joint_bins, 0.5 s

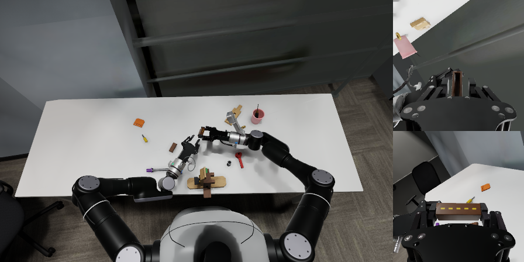R joints 66 40 -93 -73 97 -3 43, 512 2 187, 26 97 -6, 84 -25 -49, 58. L joints -84 42 131 -111 131 14 -52, 486 38 169, 84 -53 -8, 51 74 44, 27. Camera 59 29 1159, 43 0 -90, -5 -100 -2

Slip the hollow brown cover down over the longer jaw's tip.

160 158 126 76 108 155 111 66 120 160 112 92 89 100 135 109
